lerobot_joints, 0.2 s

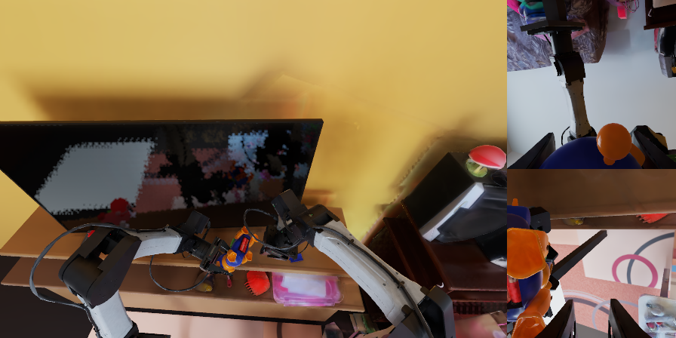R joints 35 88 78 -62 -21 46, 236 -69 187, 3 46 -89, -12 -88 -46, 24. L joints -24 104 47 -11 81 -105, 216 34 118, -34 -93 -15, 92 -36 14, 51. Camera -57 -34 836, 70 3 -71, 6 -100 2
{"right_j1.pos": 35.3, "right_j2.pos": 87.6, "right_j3.pos": 77.5, "right_j4.pos": -62.0, "right_j5.pos": -21.2, "right_j6.pos": 45.9, "right_grip.pos": 24, "left_j1.pos": -23.6, "left_j2.pos": 104.0, "left_j3.pos": 47.4, "left_j4.pos": -10.6, "left_j5.pos": 80.5, "left_j6.pos": -105.1, "left_grip.pos": 52}

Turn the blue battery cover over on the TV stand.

{"right_j1.pos": 31.0, "right_j2.pos": 83.3, "right_j3.pos": 74.5, "right_j4.pos": -63.0, "right_j5.pos": -25.2, "right_j6.pos": 25.4, "right_grip.pos": 33, "left_j1.pos": -23.6, "left_j2.pos": 104.5, "left_j3.pos": 46.7, "left_j4.pos": -11.8, "left_j5.pos": 76.6, "left_j6.pos": -105.8, "left_grip.pos": 14}
